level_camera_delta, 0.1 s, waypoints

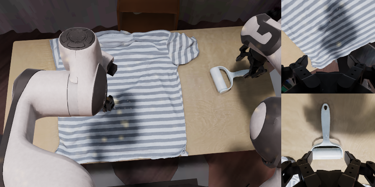R 417 876 419, -19 98 -5, 24 -1 -97, 68. L -153 728 224, -9 99 -10, 88 3 -47, 85. Camera 1004, 0 94 33, 100 0 0

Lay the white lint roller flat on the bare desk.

R534513513501496493517 L500500501500500500500
